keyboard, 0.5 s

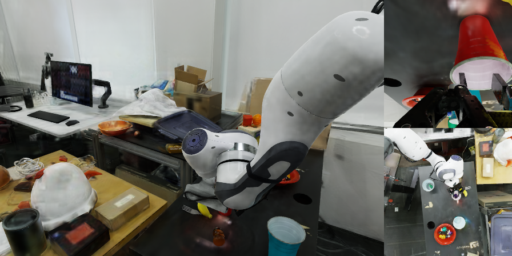R 126 480 674, 35 77 54, -84 0 54, 37. Camera 588, 0 35 94, 100 -1 0

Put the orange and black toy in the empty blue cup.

> a16 r9 s72 i2 q11 l1 x1
